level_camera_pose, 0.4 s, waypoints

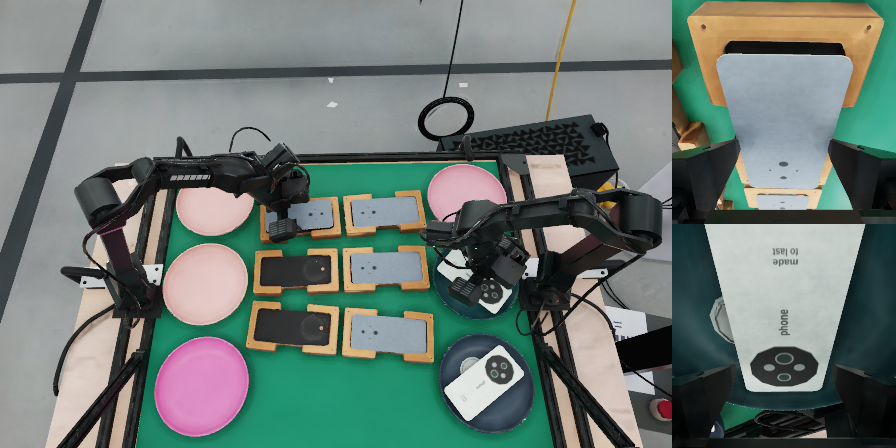R 324 952 291, 31 91 -28, 67 0 74, 79. L -114 943 469, 42 91 2, -9 2 100, 73. Camera 989, -2 91 42, 100 2 0
R581738323531591472567500574079 L471736367542591502491502600073

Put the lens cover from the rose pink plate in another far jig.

R581740323531591472567500574080 L471737367543590502492502600033
